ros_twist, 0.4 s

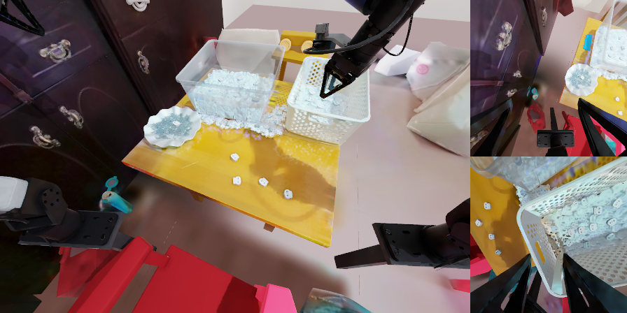R 322 -208 162, 7 26 -96, 74 -66 -12, 47. L 280 445 318, 50 2 -87, 0 -100 -2, 98. Camera -83 0 424, 59 6 -81, 5 -100 -3

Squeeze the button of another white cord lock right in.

right_twist: {linear: {x: -0.127, y: 0.063, z: 0.012}, angular: {x: -0.10, y: 0.11, z: -0.41}}
right_gripper: {position: 0.048}
left_twist: {linear: {x: 0.000, y: 0.000, z: 0.000}, angular: {x: 0.00, y: 0.00, z: 0.00}}
left_gripper: {position: 0.098}
